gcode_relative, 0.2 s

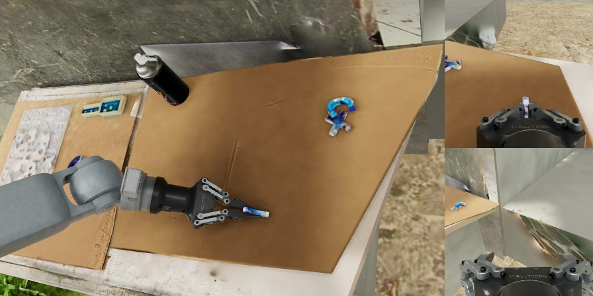R 296 -557 223, 70 41 -58, 51 -86 1, 101. L 321 99 18, 3 -84 -54, -100 -3 -1, 7. Camera 175 -202 704, 33 47 -82, 18 -88 -44

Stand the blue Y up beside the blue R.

T2 G91 G1 X-0.2 Y-0.1 Z6.1 A0.8 B0.3 C1.0 S0.0
